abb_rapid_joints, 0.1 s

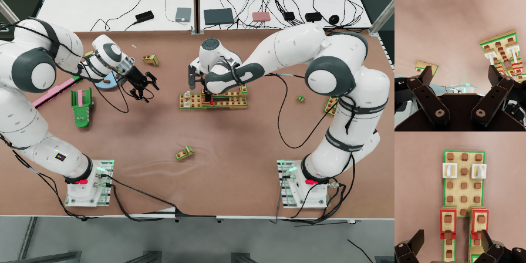R joints 31 24 19 -114 -13 138 -34, 401 -54 109, 2 4 -100, 100 3 2, 88. L joints -24 11 4 -134 -53 120 -41, 377 222 131, -36 -58 -73, 85 -52 0, 87. Camera -268 -27 1087, 42 2 -91, 0 -100 -2
T_ROB_R: MoveAbsJ [31.2,23.9,18.9,-113.9,-12.8,138.0,-33.9], vmax, fine, tool0;
T_ROB_R: g_MoveTo 88.3;
T_ROB_L: MoveAbsJ [-24.1,10.9,4.2,-133.6,-53.3,119.9,-41.5], vmax, fine, tool0;
T_ROB_L: g_MoveTo 87.2;

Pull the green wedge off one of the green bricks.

T_ROB_R: MoveAbsJ [31.4,20.8,20.1,-113.0,-10.6,132.7,-34.3], vmax, fine, tool0;
T_ROB_R: g_MoveTo 88.2;
T_ROB_L: MoveAbsJ [-24.1,12.0,4.2,-132.9,-53.4,120.1,-41.3], vmax, fine, tool0;
T_ROB_L: g_MoveTo 87.8;
